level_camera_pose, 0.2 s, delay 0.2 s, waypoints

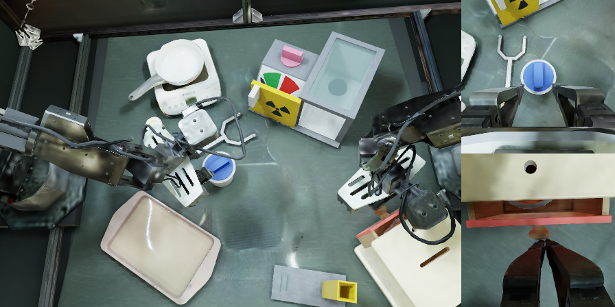R 232 662 144, 19 93 -30, -86 2 -50, 0. L -94 617 215, 44 85 29, 55 0 -84, 38. Camera 732, -6 93 36, 100 7 0
R558666286519593470414502450000 L477654304544585529555500416038

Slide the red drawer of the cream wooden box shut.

R564665279520593470413503450000 L477654304545584529555500416037
